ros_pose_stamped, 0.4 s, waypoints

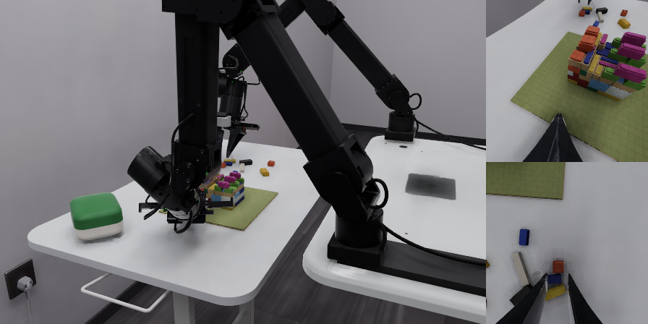R 423 -149 37, -1 41 -91, 100 6 1, 25. L 346 155 16, 33 -75 -57, -91 -42 1, 0. Camera -72 841 409, 38 -86 -34, -91 -40 0
right_pose: {position: {x: 0.4227, y: -0.1492, z: 0.0369}, orientation: {x: -0.669, y: -0.713, z: -0.149, w: 0.150}}
right_gripper: {position: 0.0250}
left_pose: {position: {x: 0.3457, y: 0.1554, z: 0.0157}, orientation: {x: 0.747, y: -0.476, z: 0.388, w: 0.257}}
left_gripper: {position: 0.0000}

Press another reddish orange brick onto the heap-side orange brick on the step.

right_pose: {position: {x: 0.4200, y: -0.1429, z: 0.0173}, orientation: {x: -0.668, y: -0.713, z: -0.149, w: 0.153}}
left_pose: {position: {x: 0.3457, y: 0.1555, z: 0.0155}, orientation: {x: 0.747, y: -0.475, z: 0.387, w: 0.257}}
